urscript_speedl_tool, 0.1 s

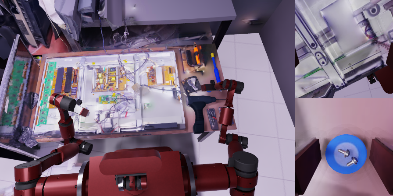R 434 1264 625, -3 94 35, 100 1 6, 52. L -421 1106 405, 8 98 16, 90 0 -43, 91. Camera 1244, -1 92 40, 100 1 0

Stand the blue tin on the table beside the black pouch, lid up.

speedl(in_tool([0.023, 0.002, -0.073, 0.01, -0.02, -0.01]), a=5) # right
rq_move(110) # right
speedl(in_tool([0.000, 0.000, 0.000, 0.00, 0.00, 0.00]), a=5) # left
rq_move(0) # left
